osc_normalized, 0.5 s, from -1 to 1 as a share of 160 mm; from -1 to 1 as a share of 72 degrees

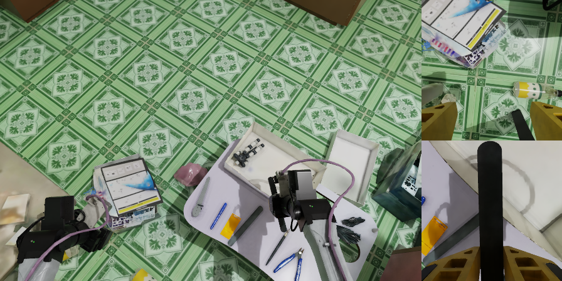R 409 -186 396, 28 21 -94, 31 -94 -12, 18. L 238 336 423, 32 -11 -94, -33 -95 0, 59. Camera 159 -15 1321, 42 7 -91, 17 -99 0

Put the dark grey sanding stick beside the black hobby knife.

[-0.388, 0.114, -0.037, -0.022, 0.002, -0.189, 0.68, 0.000, 0.000, 0.000, 0.000, 0.000, 0.000, -0.28]
